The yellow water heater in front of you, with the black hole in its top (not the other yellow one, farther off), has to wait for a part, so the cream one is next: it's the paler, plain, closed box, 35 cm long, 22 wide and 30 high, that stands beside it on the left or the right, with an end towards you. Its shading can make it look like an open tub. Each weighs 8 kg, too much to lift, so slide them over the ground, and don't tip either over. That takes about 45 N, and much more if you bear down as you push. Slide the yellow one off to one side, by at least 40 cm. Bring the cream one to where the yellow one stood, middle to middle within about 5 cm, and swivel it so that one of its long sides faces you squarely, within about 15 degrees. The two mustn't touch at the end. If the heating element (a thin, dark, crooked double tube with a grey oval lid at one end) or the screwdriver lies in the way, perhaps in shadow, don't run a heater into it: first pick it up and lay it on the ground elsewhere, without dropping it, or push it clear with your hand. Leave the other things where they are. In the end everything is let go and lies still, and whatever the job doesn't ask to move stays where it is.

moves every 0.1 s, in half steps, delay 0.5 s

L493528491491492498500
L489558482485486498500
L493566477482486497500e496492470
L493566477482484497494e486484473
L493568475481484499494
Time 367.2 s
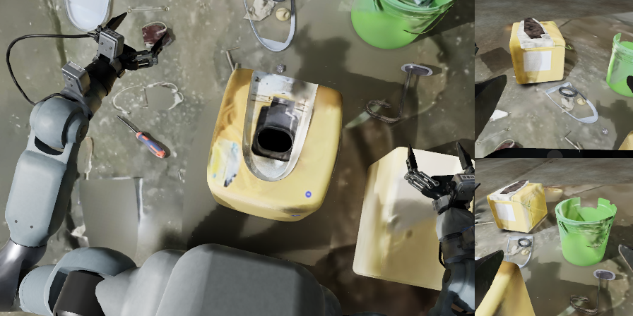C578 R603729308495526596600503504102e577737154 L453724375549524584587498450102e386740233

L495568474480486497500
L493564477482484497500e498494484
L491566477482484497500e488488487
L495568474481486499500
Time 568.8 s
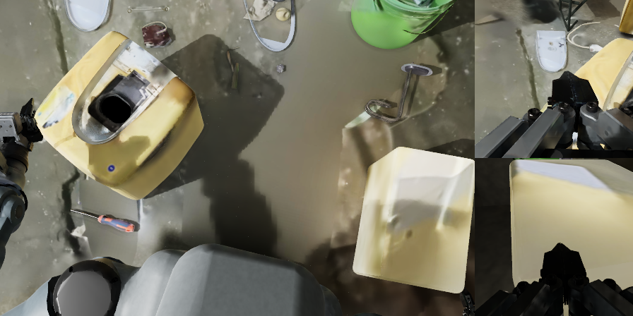C578 R642798231482522596505598479000e611703154 L380752341498542591600500502000e371680192

R472508496499496504500
R466504497500494506500
R461498501502492508500
R456498498502494508500
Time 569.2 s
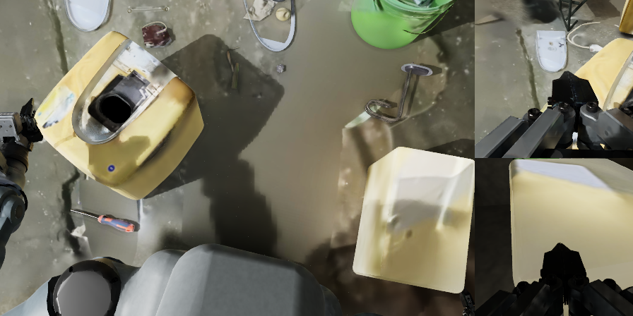C578 R642798231482522596505598479000e611703155 L380752341498542591600500502000e371680192

R456500498504498507500
R456500498504500507500
R456500498506500507500
R456500498505500505500
R453500497505502505500
R451500497506500507500
R449500496506498507500
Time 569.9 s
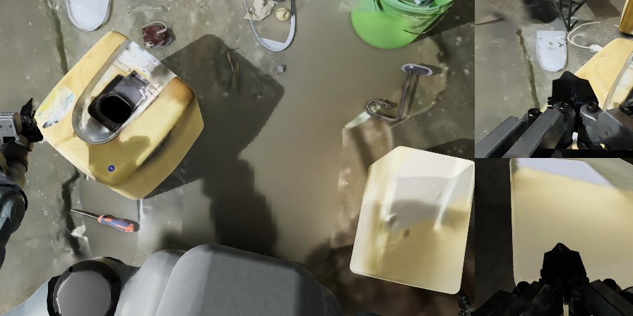C578 R639798231482520596504598480000e611703153 L380752341498542591600500502000e371680192

R447498496506496507500
R443498496508496506500
R443498496508496506500
R443500496508496506500
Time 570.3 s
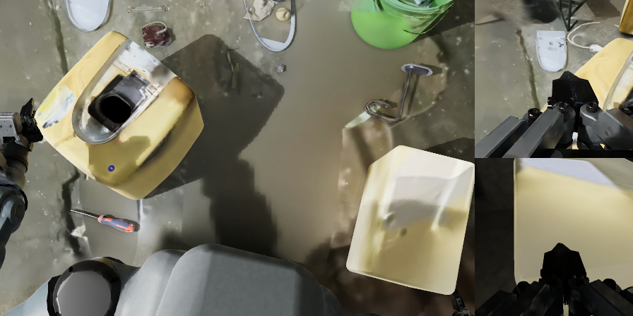C578 R636798230486517597503599483000e608704151 L380752341498542591600500502000e371680192

R443500498507496504500e470516482
R441500498507496504500e467516478
R441500498506498507500
R444500500508500506500
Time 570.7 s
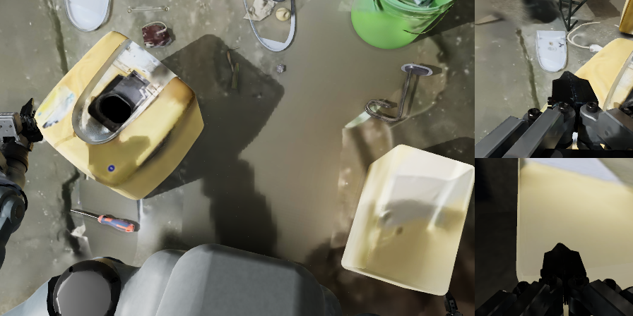C578 R631797229487513598502599487000e605705149 L380752341498542591600500502000e371680192

R442500500507502504500
R442500500507502504500
R500500500500500500500
R500500500500500500500
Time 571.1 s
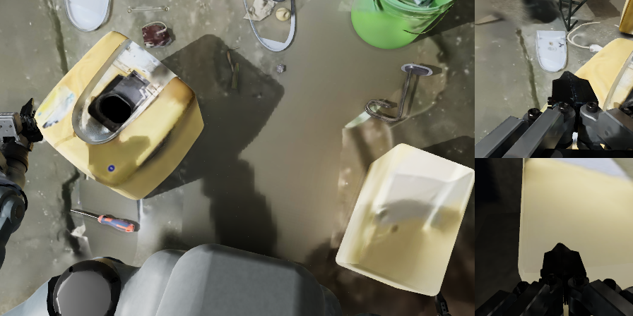C578 R626797228488509599501600492000e601707146 L380752341498542591600500502000e371680192

R513500502
R504502499
R507498502
R502498501
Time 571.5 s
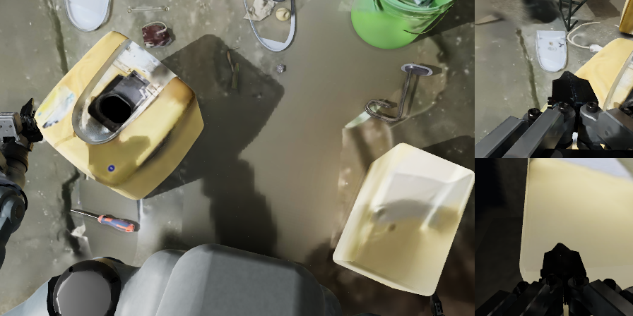C578 R623797227492506600501600494000e598709145 L380752341498542591600500502000e371680192

hold
R508498498
R515498496
R511506501502504501500
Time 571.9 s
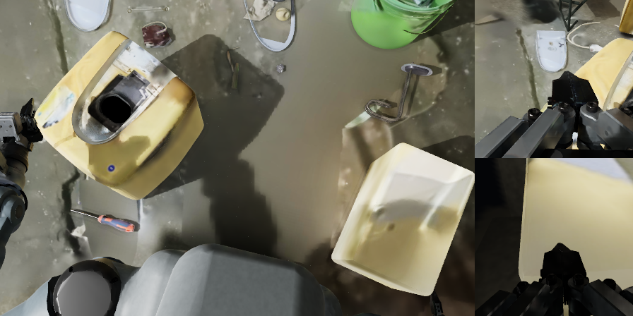C578 R624797227491506599502600494000e598709145 L380752341498542591600500502000e371680192

R504512507505506503500
R491510511503506503500
R484504511e475510486
R479496508502498501500e478508488
R483492505503496503500
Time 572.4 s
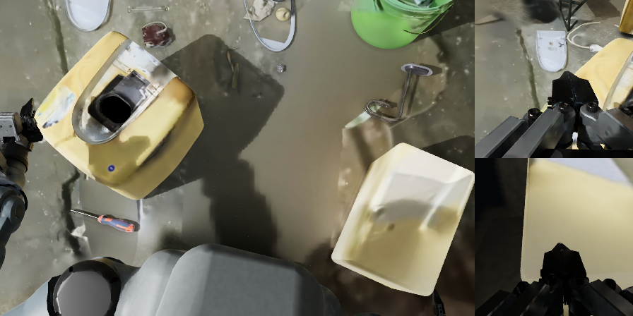C578 R625797227492506600502600495000e598710145 L380752341498542591600500502000e371680192

R481494506503494503500
R479494506503494503500
R475494507505494503500
R471494508505494503500
